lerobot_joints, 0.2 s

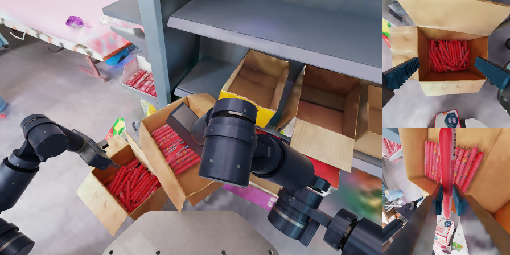R joints 148 -122 32 85 23 -113 -60, 444 17 595, 38 26 -89, -56 -70 -45, 15. L joints -103 -78 121 -114 -22 102 1, 491 325 401, 18 -22 -96, -66 -75 5, 92. Torso joints 170. Base. Camera 154 -1 1063, 60 0 -80, 0 -100 0
{"right_j1.pos": 147.7, "right_j2.pos": -121.9, "right_j3.pos": 31.8, "right_j4.pos": 85.4, "right_j5.pos": 22.9, "right_j6.pos": -112.7, "right_j7.pos": -60.1, "right_grip.pos": 16, "left_j1.pos": -102.6, "left_j2.pos": -78.1, "left_j3.pos": 121.5, "left_j4.pos": -114.4, "left_j5.pos": -22.3, "left_j6.pos": 101.7, "left_j7.pos": 1.0, "left_grip.pos": 100, "t1.pos": 169.7, "forward.pos": 0.0, "left.pos": 0.0, "turn_left.pos": 0.0}

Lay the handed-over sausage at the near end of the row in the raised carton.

{"right_j1.pos": 147.7, "right_j2.pos": -122.1, "right_j3.pos": 33.4, "right_j4.pos": 81.3, "right_j5.pos": 25.7, "right_j6.pos": -115.0, "right_j7.pos": -54.9, "right_grip.pos": 0, "left_j1.pos": -100.3, "left_j2.pos": -79.1, "left_j3.pos": 124.0, "left_j4.pos": -109.2, "left_j5.pos": -17.9, "left_j6.pos": 97.0, "left_j7.pos": 1.3, "left_grip.pos": 99, "t1.pos": 169.7, "forward.pos": -0.1, "left.pos": 0.1, "turn_left.pos": 0.0}
